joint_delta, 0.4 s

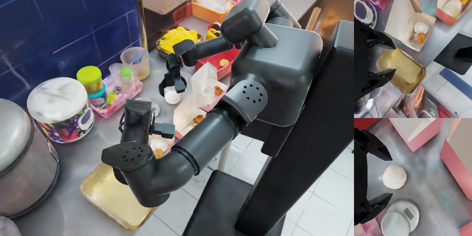R joints -41 -37 61 -81 48 -9 75, 444 -210 38, 8 -8 -99, 67 74 0, 103. L joints -115 76 -137 -132 -27 0 -70, 327 306 207, 12 15 -98, -48 87 7, 67. Camera -77 706 1132, 30 -55 -78, -88 -47 0

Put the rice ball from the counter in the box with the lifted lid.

R503510508524507496482500 L500500500500500500500501
